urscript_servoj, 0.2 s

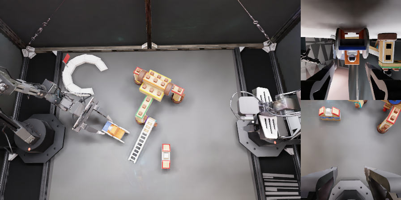R joints 3 -50 39 -3 76 5, 3 -293 238, 1 43 -90, 100 -2 0, 48. L joints 50 11 68 85 -73 -11, 29 180 71, -49 -83 -25, 86 -51 0, 53. Camera -146 0 925, 31 0 -95, -3 -100 -1
servoj([0.0608, -0.8687, 0.6850, -0.0578, 1.3347, 0.0798]) # right
rq_move(38) # right
servoj([0.8760, 0.1880, 1.1839, 1.4751, -1.2724, -0.1964]) # left
rq_move(16) # left

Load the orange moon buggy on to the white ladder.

servoj([0.0507, -0.8347, 0.6953, -0.0539, 1.3339, 0.0800]) # right
rq_move(32) # right
servoj([0.8158, 0.1999, 1.1721, 1.4065, -1.2614, -0.1631]) # left
rq_move(14) # left
